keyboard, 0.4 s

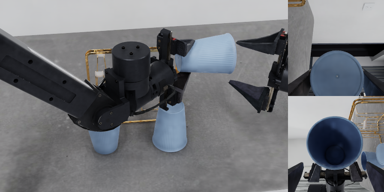R 186 368 585, -87 1 49, 0 100 -3, 87. L 92 368 612, 65 1 76, 2 -100 1, 64. Camera 598, 0 61 80, 100 0 0

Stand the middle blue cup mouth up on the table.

R> a22 f3 w14 L> w1 x40
